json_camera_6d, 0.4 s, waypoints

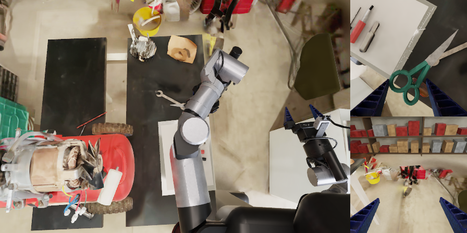R 518 -37 896, -11 -89 44, 99 -10 4, 103. L 104 -38 936, -27 47 84, -59 -77 24, 66. Camera 1008, 0 -21 -98
{"right": {"position": [0.518, -0.037, 0.896], "rotation": [-0.010, -0.445, -0.895, 0.994, -0.104, 0.040], "gripper": 0.103}, "left": {"position": [0.104, -0.038, 0.936], "rotation": [-0.758, 0.433, -0.487, -0.593, -0.768, 0.241], "gripper": 0.066}}

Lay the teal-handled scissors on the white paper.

{"right": {"position": [0.518, -0.037, 0.896], "rotation": [-0.010, -0.445, -0.895, 0.994, -0.104, 0.040], "gripper": 0.103}, "left": {"position": [0.094, -0.021, 0.931], "rotation": [-0.632, 0.508, -0.585, -0.705, -0.691, 0.162], "gripper": 0.025}}
